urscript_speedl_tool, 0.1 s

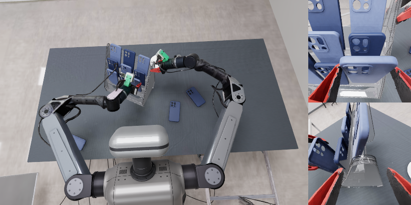R -6 852 508, -82 55 19, 40 31 86, 62. L -121 864 417, 35 56 75, 90 1 -43, 71. Camera 1141, -1 95 32, 100 1 0

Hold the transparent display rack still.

speedl(in_tool([0.002, 0.004, 0.002, -0.02, 0.03, -0.04]), a=5) # right
rq_move(156) # right
speedl(in_tool([-0.006, 0.003, 0.013, 0.00, 0.00, 0.00]), a=5) # left
rq_move(105) # left
